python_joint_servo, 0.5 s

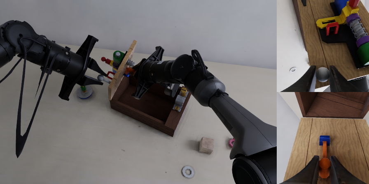R joints 29 114 -90 45 31 96, 440 34 206, 43 66 -62, -90 27 -34, 14. L joints -15 89 -78 -30 57 -67, 349 111 270, 35 -53 -77, 77 -31 56, 18. Camera 9 -63 697, 59 12 -80, 20 -98 0
right.servo_j([0.505, 1.998, -1.576, 0.788, 0.546, 1.677])
right.gripper.move(0.014)
left.servo_j([-0.262, 1.556, -1.363, -0.527, 0.998, -1.161])
left.gripper.move(0.018)

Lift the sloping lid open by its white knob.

right.servo_j([0.506, 2.045, -1.593, 0.827, 0.523, 1.634])
right.gripper.move(0.000)
left.gripper.move(0.013)
